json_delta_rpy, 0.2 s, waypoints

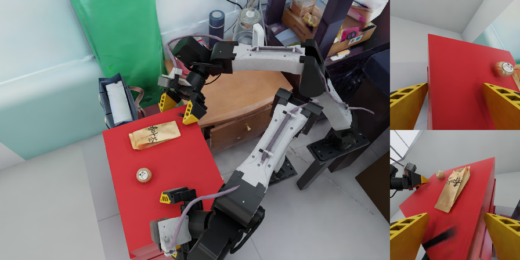R 195 380 256, -57 77 -29, 80 43 -42, 93. L -76 498 249, 46 65 -60, 87 -22 44, 93. Camera -241 468 916, 48 -16 -86, -38 -92 -4

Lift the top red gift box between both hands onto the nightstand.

{"right": {"position": {"x": -8.8, "y": 1.3, "z": 7.7}, "rotation": {"roll": 1.7, "pitch": -0.9, "yaw": 0.5}, "grip": 1.00}, "left": {"position": {"x": 6.4, "y": -0.5, "z": 5.3}, "rotation": {"roll": 0.0, "pitch": 0.0, "yaw": 0.7}, "grip": 1.00}}
